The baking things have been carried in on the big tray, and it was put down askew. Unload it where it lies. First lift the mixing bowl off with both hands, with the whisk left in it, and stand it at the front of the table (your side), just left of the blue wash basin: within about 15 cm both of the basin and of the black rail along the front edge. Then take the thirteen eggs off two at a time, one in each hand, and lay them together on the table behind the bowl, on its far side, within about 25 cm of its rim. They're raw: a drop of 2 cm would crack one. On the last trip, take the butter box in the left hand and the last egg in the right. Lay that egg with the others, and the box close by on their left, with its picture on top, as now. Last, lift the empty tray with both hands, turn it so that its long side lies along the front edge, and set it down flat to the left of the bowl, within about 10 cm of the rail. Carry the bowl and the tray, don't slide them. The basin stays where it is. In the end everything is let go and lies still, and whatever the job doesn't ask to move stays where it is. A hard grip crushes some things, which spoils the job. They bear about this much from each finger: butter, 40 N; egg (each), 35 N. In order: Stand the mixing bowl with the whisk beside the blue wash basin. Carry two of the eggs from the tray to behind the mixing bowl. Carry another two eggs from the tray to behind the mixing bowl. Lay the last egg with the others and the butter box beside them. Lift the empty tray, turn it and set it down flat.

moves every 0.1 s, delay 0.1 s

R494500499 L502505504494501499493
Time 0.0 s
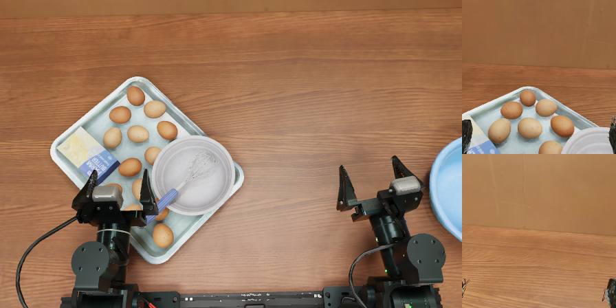C570 R565675308481502598598501519095 L448678305499507600600497501096

R488499499499500500500 L504510508487502498493
R487499499498502500500 L504509509481502497490
R494499500498505500500 L504495508483503496493
R499497500497508500500 L505490507483504495489
R499495500497508500500 L507492508482505495492
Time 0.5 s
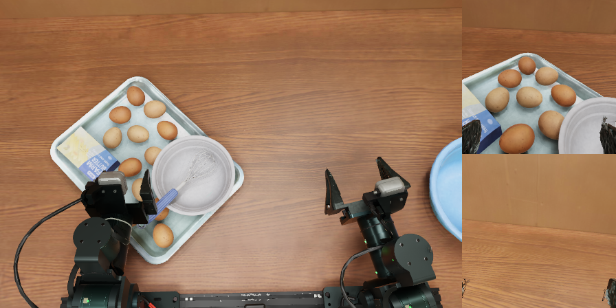C570 R557676307477505597597500523095 L449686307501533594600496500081

R497492500497508500494 L506493508482504495489
R497486500497509501493 L505492509482504495492
R489484499492512501488 L504491509485504495492
R482483498488515501492 L504489510489504496495
R480485499484519502488 L504489509492504496495
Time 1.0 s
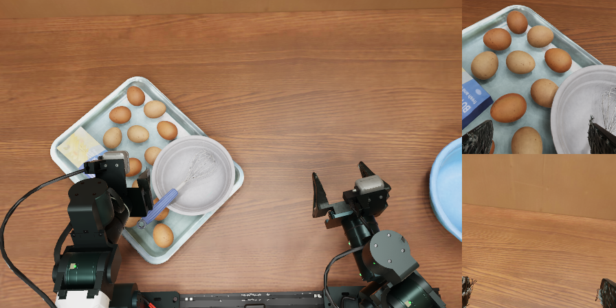C570 R549678306478518596597498523083 L451690308507562578600491498066

R483484500484524504491 L503489508494503497500
R481480501486525508487 L502489508495503498495
R475477502488525512491 L502489508495503498500
R469477502489524515487 L502489508495503498495
R463479501488522517491 L502489508495503498500
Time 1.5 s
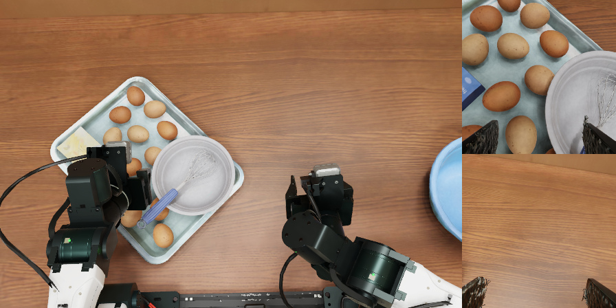C570 R538680303500550587599489506063 L452691309511573567599487497059

R459484500487520519488 L502490508494504499495
R456488499487519520492 L501489509495504499500
R453497497484518520485 L501490509495503498495
R452503495482516518488 L501490509495503498500
R454509493481515518494 L501491509495503498488
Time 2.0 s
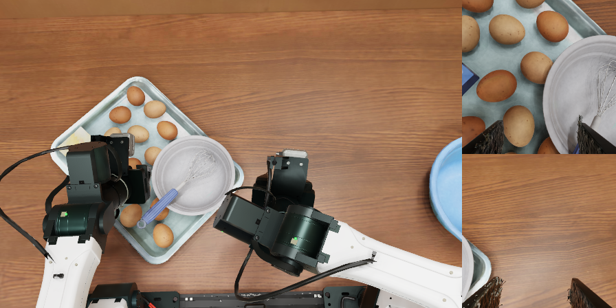C570 R523678302514569571599496485041 L453693309514582555599486496051

R455513492480514517500 L501491510495504498490
R458519492479514516500 L501491509494504498495
R461524493479514515500 L501491509494504498500
R465527493479513514500 L502492510493504498500
R471526495481512512500 L502493510493504498500
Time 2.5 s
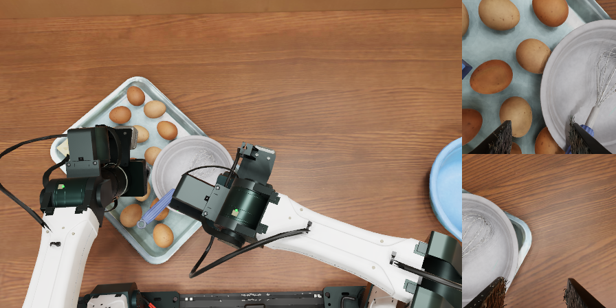C570 R507686299511587548595505469038 L453694310517589541598484495041

R478518497486509510500 L501493510496503498500
R483513499491506508500 L502494510492504498500
R485510501494505507500 L502496510486505498500
R486510504496504505500 L503500513483507497500
R488512505497504504500 L504502514483508497500
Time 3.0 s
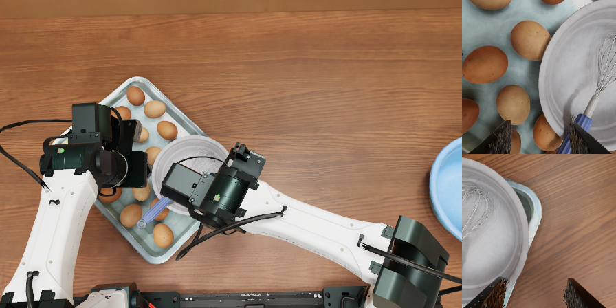C570 R501694297508594532591506460038 L454696310519596521598481494041

R490511507499503503500 L505502513490506497500
R493509508500503502500 L505501512497504498500
R497509507 L505500509500503498500
R499511507 L504501509501502498500
R500512507 L505502509
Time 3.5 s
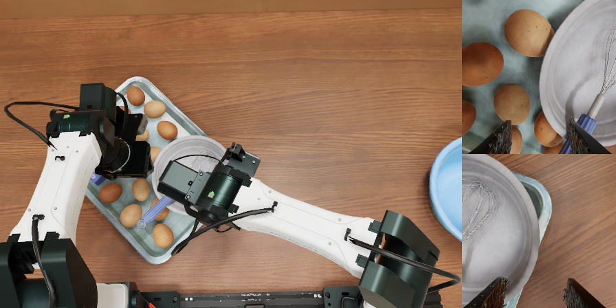C570 R498697298505595531591509459038 L454699312521598505598479493041

R502514506 L506503508500502498500
R503512504 L506502508
R502509503 L505500507
R502507503 L505497508503502498500
R501506504 L504496508503501498500
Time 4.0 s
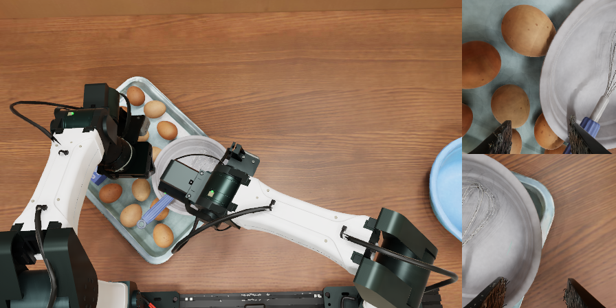C570 R498700299505595531590509458038 L454701312521598503598479493041

R501506503 L504496508503501498500
R502506503 L504496507502501498500
R501505503 L504496507502501498500
R501502502 L503497506
L502498504
L501499502
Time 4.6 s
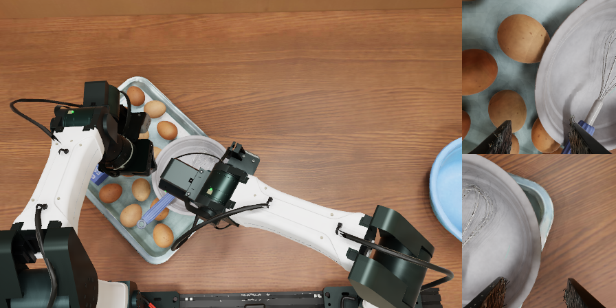C570 R499701299506595531590508457038 L455701313523597504597477492041

hold
hold
hold
R501509504 L502509501
R502518508 L504518503
R504524508 L506526499
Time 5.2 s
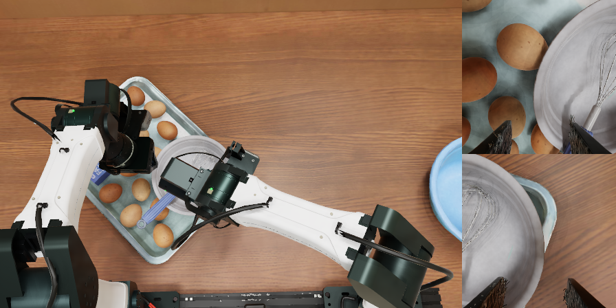C570 R498702301505595531589510456038 L456701316523597507597478490041

R505524506498499498500 L506529491495499500500
R504519504498498498500 L504527487494499500500
R502512502499497498500 L502520488494498500500
R501510501499497499500 L502518489495498500500
R500509502499497499500 L502517490496498500500
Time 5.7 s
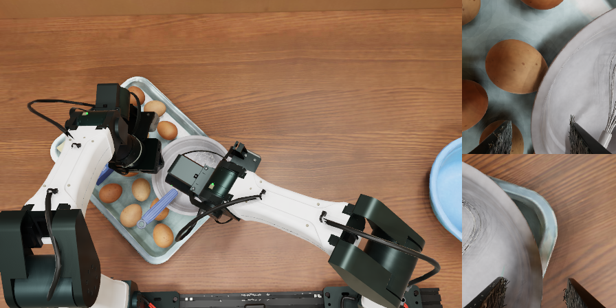C570 R499710303506595531589509455038 L458708318523597507597478488041

R501509502499497499500 L502517488495498500500
R501509501 L501517487495498501500
R501509501 L501517489496497501500
R500509502 L501516490496497501500
R500507501 L500515489495497501500
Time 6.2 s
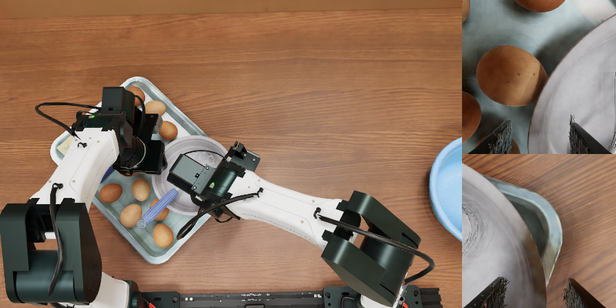C570 R499714305506595531589509455038 L459711318523597508597478488041

R500505500 L499512488495498501500
R500502499 L498510488495498501500
R500501499500498500495 L498509488496498501495
R500501499500498500495 L498509489496498501495
R501501499500498500490 L498509488496498501490
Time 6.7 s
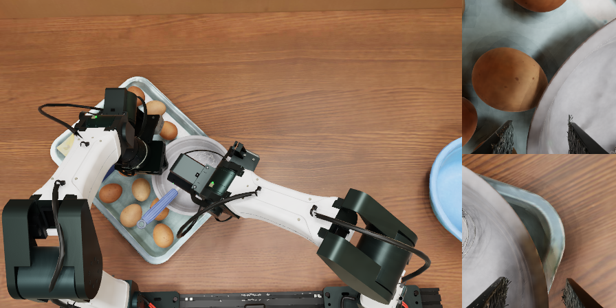C570 R499715305506595530589509455035 L459713318523597507597477488038

R500500499500498500490 L498506491497498501490
R500499499500499500490 L498503495498498501490
R500498500500499500490 L498501498499499501490
R500498500500500500490 L498501499500500501490
R500498499500500500491 L499500499500500501490
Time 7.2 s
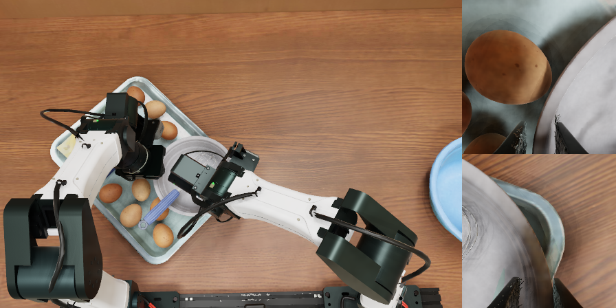C570 R499716305506595531590509457017 L459715316524597505597477491020

R501498499500500500492 L498500499500500501491
R500498500500500500495 L496501499500500501493
R500499499500500500495 L496501499500500501494
R499499500500500500505 L497501499500500501495
L498501499500501501495
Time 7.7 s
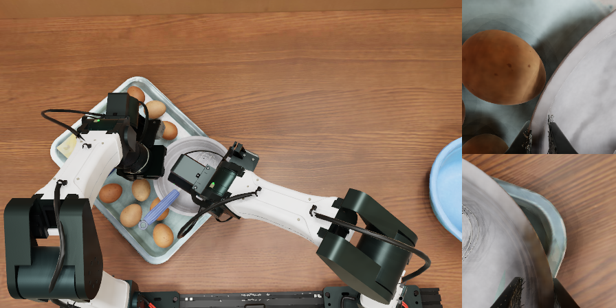C570 R499716305505595531590509457016 L460715316525597505597476491013

L498501499500501501505
L498501499
L498501499
L498501499
L498501499
L498501499
L498501499
L498501499
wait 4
R494492504502500503500 L499494507503501501500
R488485508504500506500 L499487515507501502500
R487467508504500506500 L499469516507501502500
R486450509504500507500 L499452516508500501500
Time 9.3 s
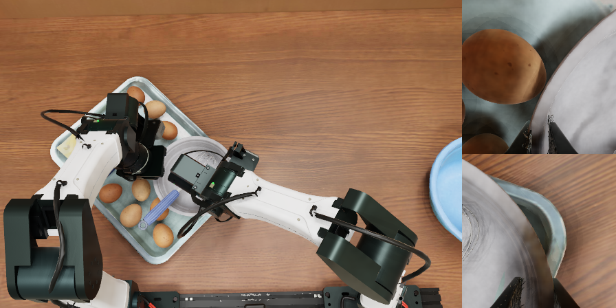C570 R499715305506595530590508456016 L460714315525597504597476491013

R493440509505500507500 L506440516508501501500
R503438508506499506500 L516438513508501501500
R517450504505499505500 L527450507507500500500
R527462503504498503500 L535463502505499499500
R534475501503497502500 L538475496503498499500
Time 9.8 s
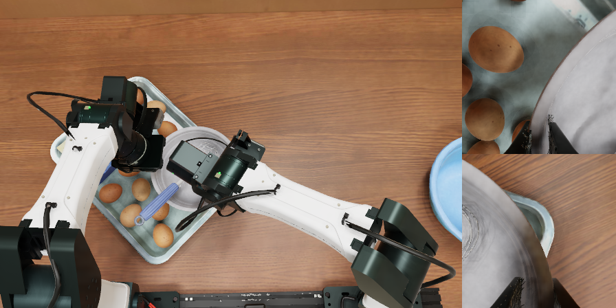C570 R502699304505595529589509456016 L463698315524597505597477490013

R538483499503497501500 L539482493501496500500
R541488497502496501500 L539487489500496500500
R542492497503495500500 L538490487500495501500
R542495497503494500500 L538492485500494501500
R544497498503494499500 L537495484500493501500
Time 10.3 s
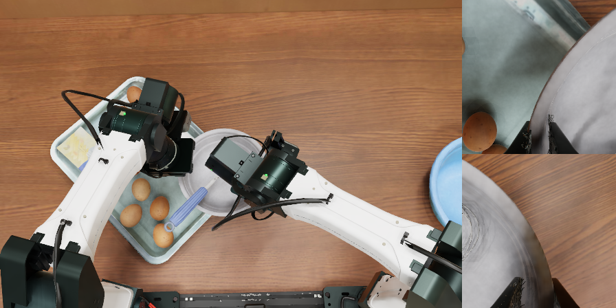C570 R517695301504596527590508458016 L478695311524597505597476492013

R545498499504494498500 L539497485500493501500
R545499500505493498500 L539497486500493501500
R546500500505493498500 L539498486500493502500
R546501500505493498500 L540499485500493502500
R546502499504493498500 L541500486500492502500
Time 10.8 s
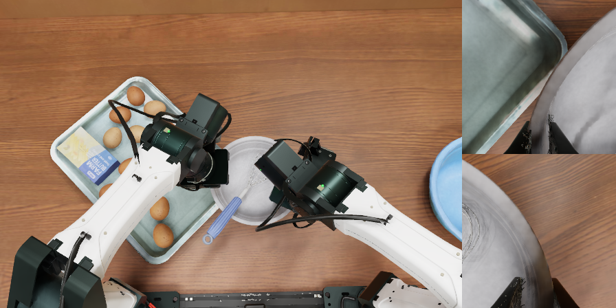C570 R534695298501596527592510463015 L495695305524597507597476497013

R546503500504493497500 L541501486499492502500
R546502500505493497500 L541501487499492502500
R546502500505494496500 L541501487499493502500
R546502499505494496500 L541502486499492501500
R546503499504493496500 L541503485498492501500
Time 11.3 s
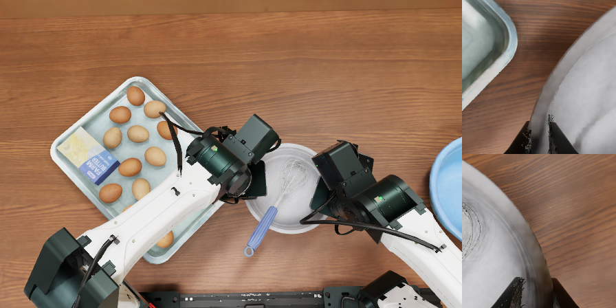C570 R551696295497596527594512469015 L511695300523597510597476502013

R546505497503493496500 L542504483497492501500
R546506497503493495500 L542505483497492502500
R545508496503492495500 L542508482496492502500
R545510496503492495500 L542510482496491501500
R543515496503492495500 L540515481496492501500
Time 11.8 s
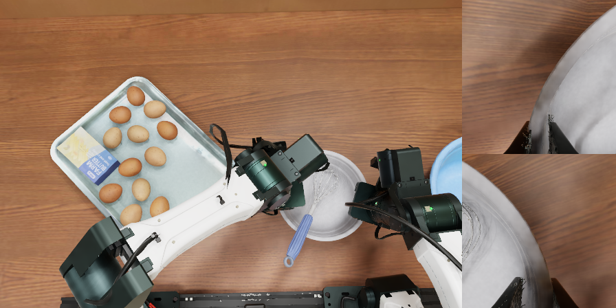C570 R568698293494596528595514473015 L528697296522597512597477507013

R541518496503492495500 L539518481496492501500
R533524498503493495500 L530524485496493501500
R525525500504494495500 L522526488497494501500
R516522501503495495500 L514522489496494501500
R510521500501496496500 L508521489495495501500
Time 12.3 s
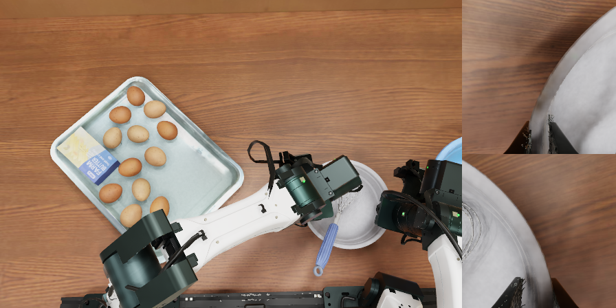C570 R580705291493595530596514477015 L540705293522597514597477510013

R507520500501497496500 L504521489495496501500
R506519499500498496500 L503520489495497501500
R505517499500498496500 L503518489495497501500
R505515499500498496500 L503516490495497501500
R505514499500498496500 L502515491495497501500
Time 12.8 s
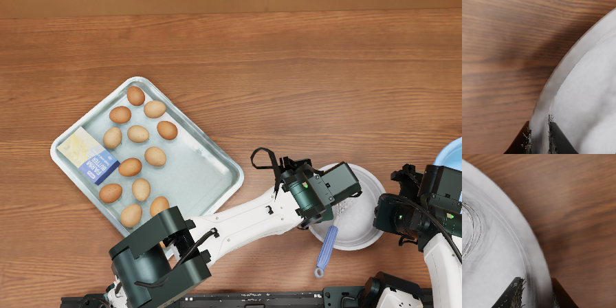C570 R581711291493595530597514479015 L541710293521597515597477512013

R504513499500498496500 L502514492495497501500
R503513499500497496500 L501514494495497501500
R503512499500497496500 L500513495495496501500
R503510499500497496500 L500511494495497500500
R504507499500497496500 L501508493495497500500
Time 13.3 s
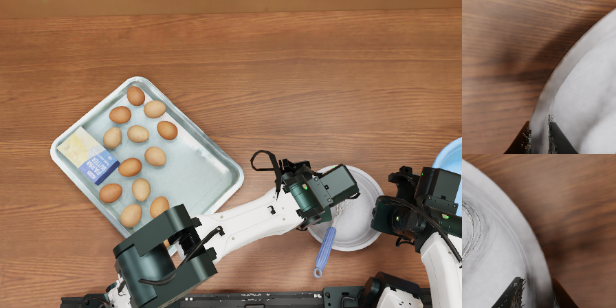C570 R581714291493595530597514479015 L541714293521597514597477512013

R504506499500498496500 L501507493495497501500
R503505499501498496500 L501506493495497501500
R503506499501498496500 L501506493495497501500
R504504499500498496500 L502505493495497500500
R504502500500498496500 L502503494496498500500
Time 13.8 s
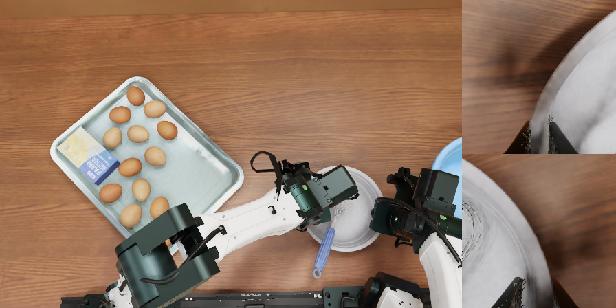C570 R581716291493595530597514479015 L541715292520597514597478513013

R504502499500499497500 L502503494496498500500
R504502499500499497500 L502502495497499500500
R504502498 L503502496
R504502498 L502502497
R503502498 L502502497
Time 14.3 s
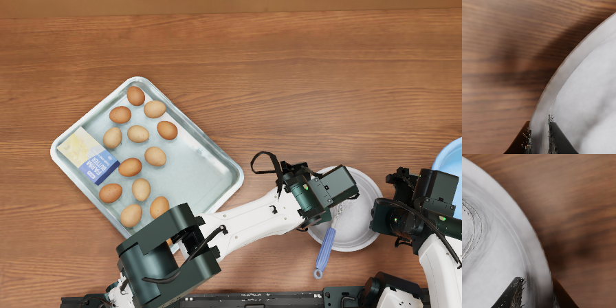C570 R581716291493595531598513482015 L541715292520597513596478516013

R503502498 L501501498
R503502498 L501501498
R502502498
R502502498
R502502498
R502502498
R502502498
R502502498
R502502498
R501502498
R501501498
R501501499499500500514 L500501500500500500514
R500500499500500500510 L500500500500500500510
R498499501500500502530 L500498501501499500531
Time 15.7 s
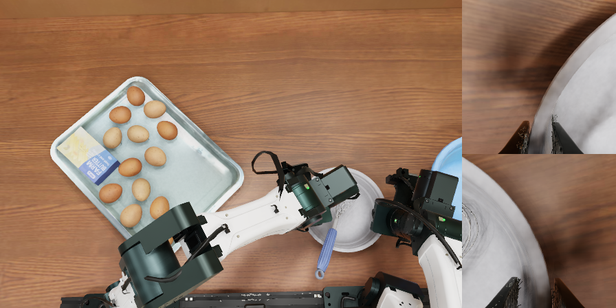C570 R583716291497595531598509483023 L541716291519598511596479516021

R493499501501501505524 L501494502502499499524
R490498502501502508513 L503493504502499498512
R486497503502501510500 L504492504502499497500
R484496504503501511500 L503492504502499498500
R484496505503501511500 L502493503502499498500
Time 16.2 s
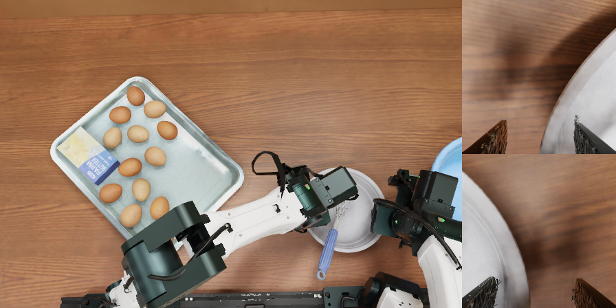C570 R586717290504596529599501484050 L540717291517598509597481516047

R488488511507501509500 L506486505503499496500
R492480517510500507500 L509480506504499494500
R497465515511499504500 L512463507505499491500
R500452511511499503500 L516446509507500487500
R489445511509497503500 L505438507507502490500
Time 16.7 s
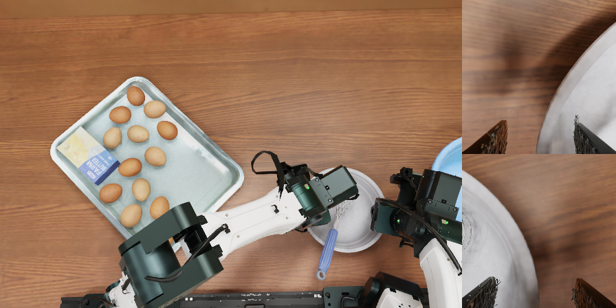C570 R585712291501594533598505482050 L541714291519597511597479515047

R477445512507493504500 L492438504506504494500
R465459514505491505500 L481452502505506498500
R459472516503492505500 L479464503504507499500
R456484513500492504500 L473476505504508501500
R456489512499493503500 L466486504503508503500
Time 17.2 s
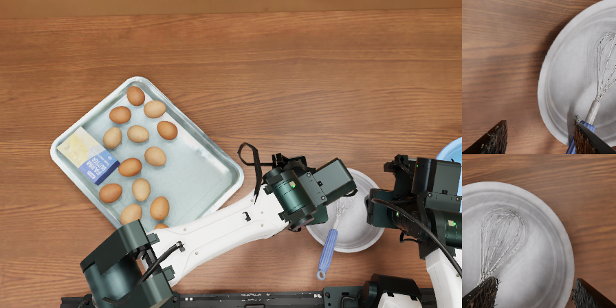C570 R575697294495593537600507495050 L535698290523596514597476509047

R457493512498493502500 L461493501502509504505
R458495514498493502500 L460495500502510505505
R458493519501493502500 L461496500502510504505
R458493522502492502500 L462497500503510504500
R457493522503491502500 L463497500503510503500
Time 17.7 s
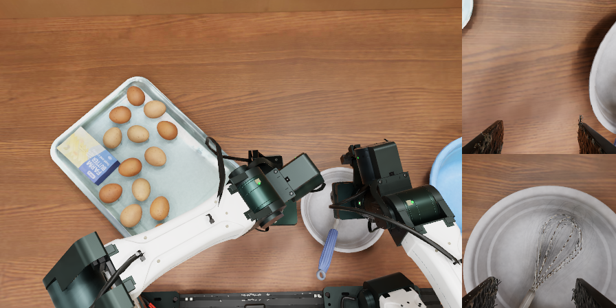C570 R558698298491595530599506510050 L520696290518598513598482499053

R456492524504491503500 L464498501503510503500
R456493523503490503500 L466498502503510502500
R456494522503490502500 L468499502503510502500
R455494522503489502500 L469500501503510502510
R454494522503488503500 L469500501503510502510
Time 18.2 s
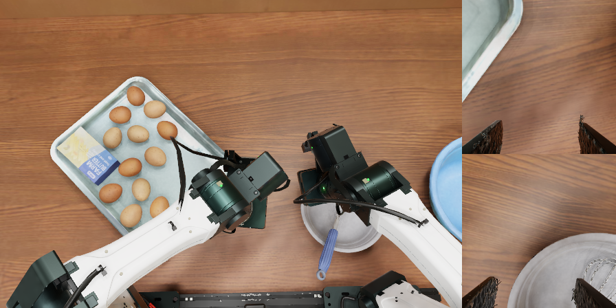C570 R542699306488595530597504525050 L506697289515598514598487488056

R454494522503488503500 L469500501504511501505
R453495521503487503500 L469500502504511501500
R453495521503486503500 L469500501503511501500
R452495521503485502500 L470501501503511501500
R452495521503485502500 L471501500503511501500
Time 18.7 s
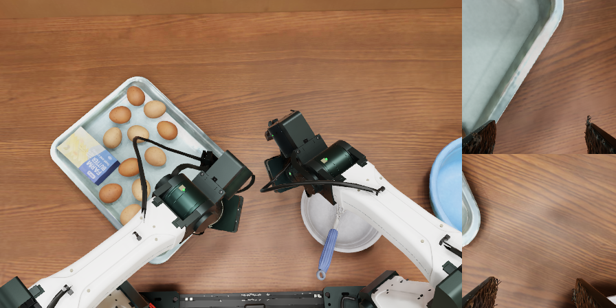C570 R527700314484594530592503538050 L493698290514598517597490477063

R451495520503484503500 L472501499503512501500
R451495520503484503500 L472501499503512500500
R450496519502483503500 L472502498502512500500
R449496519502483503500 L472502498502513500500
R449497518502483504500 L474502497502513499500
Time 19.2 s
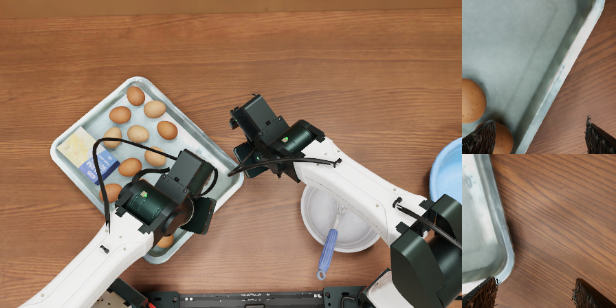C570 R511701323481593531585500552050 L480698291513597520594495467063

R448497516502483504500 L474502497502514499500
R448497515501482504500 L475502497502514499500
R447498515501482504500 L476503497502514499500
R448499513500482504500 L476503497503514498500
R449500512500482503500 L476503497503515498500
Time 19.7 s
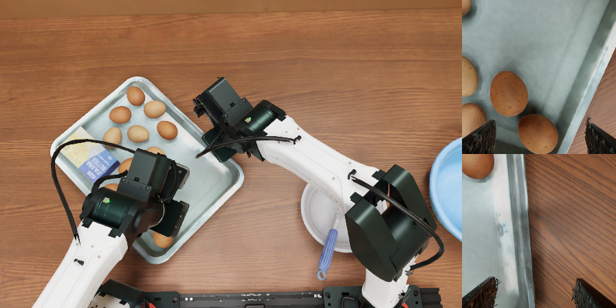C570 R494701332475592531575498566050 L467700291513597522591498458063

R449500511500482503500 L476502497503516498500
R449501511500483503500 L474503497503516498500
R451502511499485504500 L474504498504517497500
R462501505499488504500 L484503498503515497500
R467502503498490504500 L488503499503514497500
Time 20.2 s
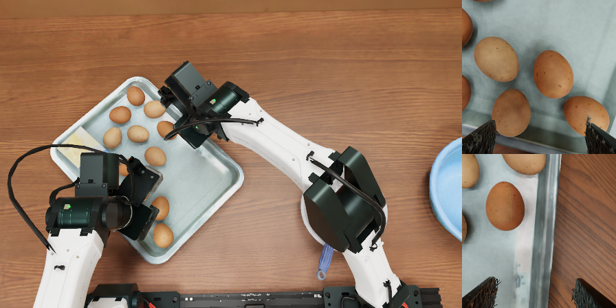C570 R478703340471592528565497576050 L453702291514596523586500449063

R469502501498491503500 L488504499503511496500
R467502502499492504500 L487506499502509496500
R470505500498493503500 L490505500502508496500
R477504497497494503500 L497503501502507496500
R481505496498495504500 L500505502502505496500
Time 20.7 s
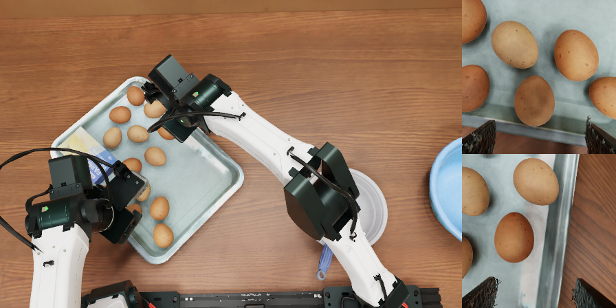C570 R470704344470591527561496579050 L445703290516596523581501442063

R484506495498495504500 L502507503502504496500
R483507495498495503500 L501508503502502496500
R482510496497495503500 L501507503502502496500
R481510496498495503500 L501507503502501496500
R482509495498495503500 L501508504501501496500
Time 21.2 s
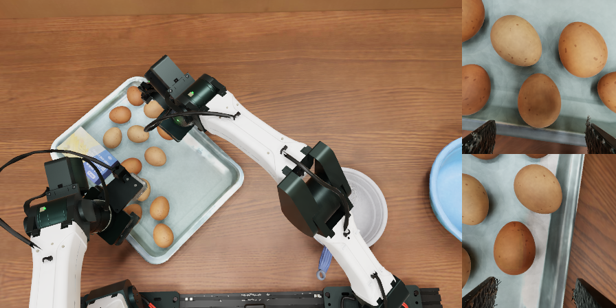C570 R469707345470591527561496579050 L444706290516596523579501439063

R484505494498495504500 L502505503501501496500
R485501495498495504500 L503503503501501496500
R486500495498495504500 L504500503502500496500
R486500495498495504500 L504500503502500496500
R487501494498496504500 L504500503502500496500
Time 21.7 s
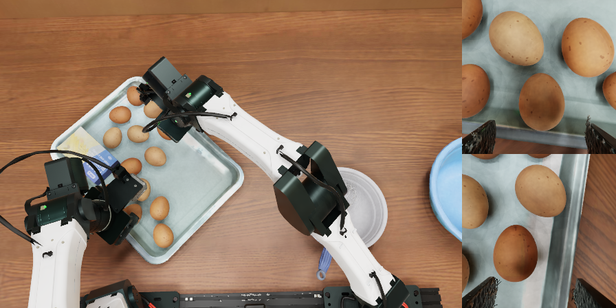C570 R467708345470591527560496580050 L443708290516596522579501438063

R487502494498496503500 L504500503502500496500
R489501494498496503500 L503500502502500496500
R492501496499497502500 L502500501501500497500
R496500497
hold
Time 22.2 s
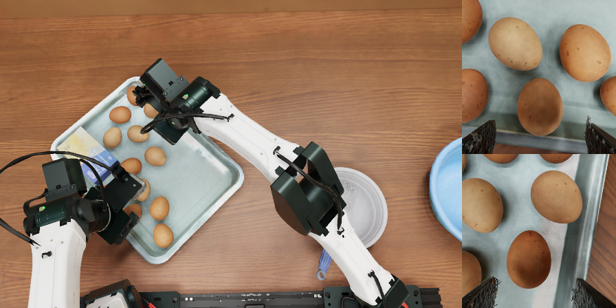C570 R465709343467591524557500582050 L444708291520595524579499439063

hold
hold
hold
R497501499500504500500 L500503500500501500500
R494504497500508500500 L501506499
R494512498500508500500 L503513499
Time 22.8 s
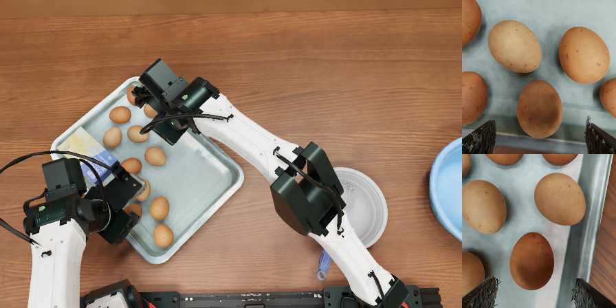C570 R464709343466591524557500582050 L444708291520595524579499438063

R497519501499507499500 L503518499
R504519502499506497500 L503514498
R507522504498505496500 L504513498
R505519505499505497500 L504512500
R504518505500505498500 L504513500
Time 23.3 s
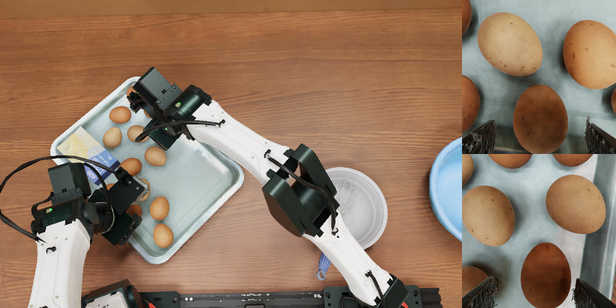C570 R461713342466591524559501580050 L444714291520595525579500438063

R504512505500504499500 L504510498
R505510504500504499500 L504508499
R506513502499504498500 L504508500
R507516502499504497500 L504508500
R507519501499504497500 L503508500
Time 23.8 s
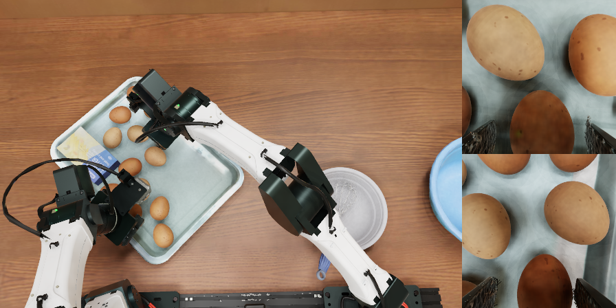C570 R459715343464590526560501580050 L444718291520595525579499438063

R507520502499504497500 L502508501499499500500
R508517500498504497500 L502505501
R510516499498504496500 L502503499
R509514499498504496500 L502501499
R509513499498504497495 L502501499499500500495
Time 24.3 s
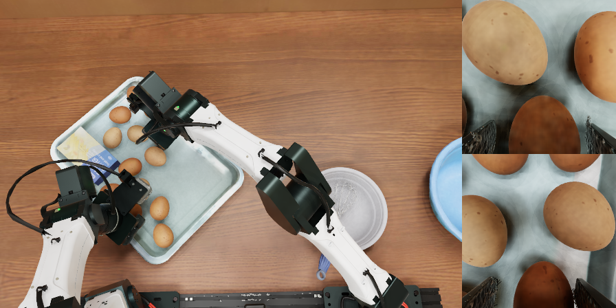C570 R458718344464590526560501580050 L444720292520595525579499438063

R509512499498504497495 L502501499499500500495
R509512499498503497494 L502501499499500500494
R508510499498503497494 L502501500499500500494
R506507500499502498494 L502501499499499501494
R505504500499501498494 L501500500499499501494
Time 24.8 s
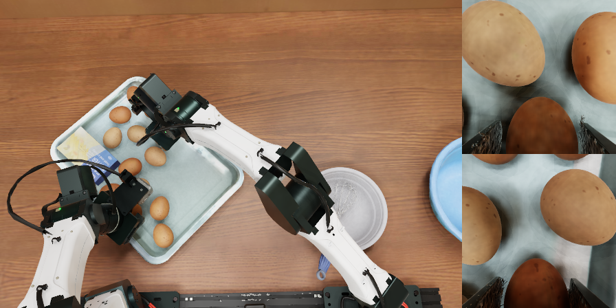C570 R459720344466590526562501579041 L445720292521595524579498438054

R505504500499501498494 L499500500500499501494
R504503500500501499495 L497499500500500501494
R504503500500501499495 L498499500500500501494
R504504499500500498507 L498499501501500501494
R504504499 L498499501501500501494
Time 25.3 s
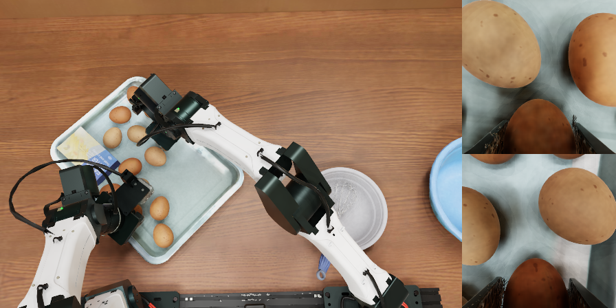C570 R459720344466590526562501578040 L445720292521595524579498439043

R503503500 L499499501501500501494
R503503500 L499499501500500501495
R503503500 L499499501500500500495
R502503500 L499499501501500500507
R502503500
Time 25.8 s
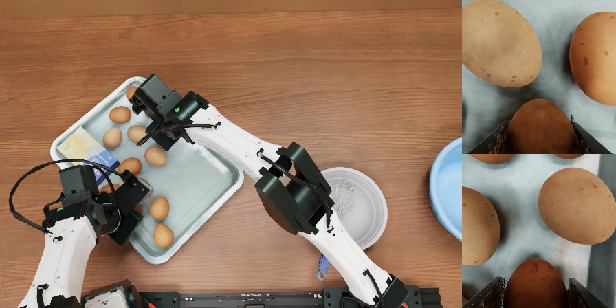C570 R459720344466590526562501578040 L445720292520595524579498439042

R502503500
R501502500
R501502500
hold
R500502499
R500502499
R501502499
hold
R501502499
R501502499
R501502499
R497494502501500502500 L498493508503500501500
R493486505502500504500 L496486515507500502500
R489470509504500506500 L494471519509500503500
